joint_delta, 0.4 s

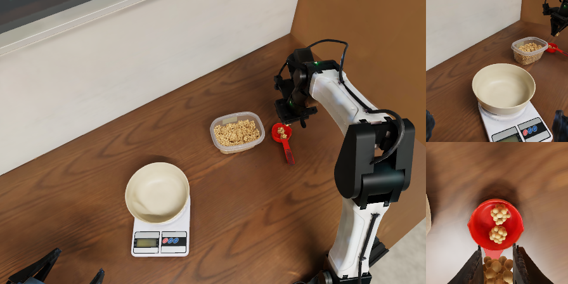R joints -26 122 102 -60 0 -9, 408 -448 101, 15 -8 -99, -29 -96 3, 20. L joints 14 67 43 -12 66 33, 311 173 262, 55 -80 -24, -82 -57 0, 88. Camera 146 -7 792, 40 -27 -88, -55 -84 0

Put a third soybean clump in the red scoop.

R500520466547497498498 L500500500500500500501
